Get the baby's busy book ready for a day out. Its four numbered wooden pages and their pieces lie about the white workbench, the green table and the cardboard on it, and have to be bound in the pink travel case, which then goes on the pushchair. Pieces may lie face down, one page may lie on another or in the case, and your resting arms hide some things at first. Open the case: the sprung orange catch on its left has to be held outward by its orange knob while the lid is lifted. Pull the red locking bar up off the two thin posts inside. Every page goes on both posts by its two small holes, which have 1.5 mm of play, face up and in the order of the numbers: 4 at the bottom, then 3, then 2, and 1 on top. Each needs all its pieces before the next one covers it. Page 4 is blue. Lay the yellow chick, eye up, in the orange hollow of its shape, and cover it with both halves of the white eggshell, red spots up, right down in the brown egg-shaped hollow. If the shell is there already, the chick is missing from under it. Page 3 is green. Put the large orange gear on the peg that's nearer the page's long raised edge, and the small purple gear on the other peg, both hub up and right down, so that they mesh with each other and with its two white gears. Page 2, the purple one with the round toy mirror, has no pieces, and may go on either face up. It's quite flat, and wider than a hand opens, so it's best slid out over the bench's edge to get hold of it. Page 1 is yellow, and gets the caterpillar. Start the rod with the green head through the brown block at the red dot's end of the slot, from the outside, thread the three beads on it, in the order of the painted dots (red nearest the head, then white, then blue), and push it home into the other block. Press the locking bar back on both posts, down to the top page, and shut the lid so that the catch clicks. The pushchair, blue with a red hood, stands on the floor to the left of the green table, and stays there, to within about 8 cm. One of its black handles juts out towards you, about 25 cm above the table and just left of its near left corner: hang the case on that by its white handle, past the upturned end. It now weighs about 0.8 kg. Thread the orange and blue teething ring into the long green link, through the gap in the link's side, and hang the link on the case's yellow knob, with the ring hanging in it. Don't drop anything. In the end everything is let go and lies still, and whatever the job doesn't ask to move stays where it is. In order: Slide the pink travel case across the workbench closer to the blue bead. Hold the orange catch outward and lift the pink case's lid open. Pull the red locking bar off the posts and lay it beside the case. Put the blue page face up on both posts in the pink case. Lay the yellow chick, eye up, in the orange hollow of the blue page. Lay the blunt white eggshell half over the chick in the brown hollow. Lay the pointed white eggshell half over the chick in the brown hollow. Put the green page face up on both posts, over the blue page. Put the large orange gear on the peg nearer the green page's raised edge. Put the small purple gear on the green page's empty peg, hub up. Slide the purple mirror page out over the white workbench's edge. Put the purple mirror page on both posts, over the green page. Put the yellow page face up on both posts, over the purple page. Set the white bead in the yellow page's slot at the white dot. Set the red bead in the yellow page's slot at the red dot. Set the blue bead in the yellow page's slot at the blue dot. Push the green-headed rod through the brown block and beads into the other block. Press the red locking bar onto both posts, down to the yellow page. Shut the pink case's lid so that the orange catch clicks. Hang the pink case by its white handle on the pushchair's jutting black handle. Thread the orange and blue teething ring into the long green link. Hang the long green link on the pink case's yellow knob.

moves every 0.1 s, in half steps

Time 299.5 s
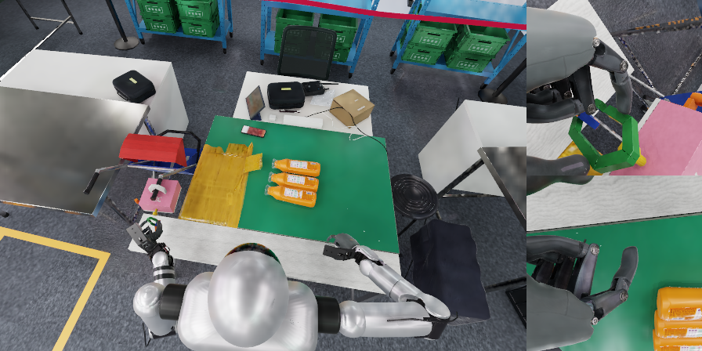C557 R582792345453588512476474594058e634733270 L375790373506513599600502493043e412784271

L498504498
hold
hold
hold
hold
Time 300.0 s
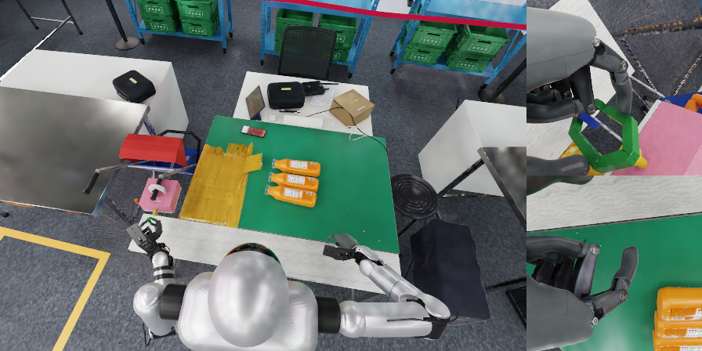C557 R582792345453588512476474594058e634733270 L375791373506514599600502494043e412784271

hold
hold
hold
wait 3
L503500520
